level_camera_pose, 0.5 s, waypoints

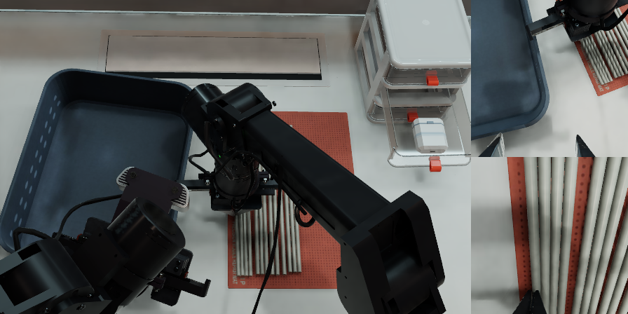R 40 841 380, 3 100 -3, 100 -3 3, 0. L -69 686 257, 17 83 53, 95 2 -32, 48. Camera 861, 4 87 49, 100 -5 0
R510710345503600497600497503000 L483672314517583553595502468048

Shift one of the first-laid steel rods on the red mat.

R506711345502600497600498503000 L483672314516583553595502468050
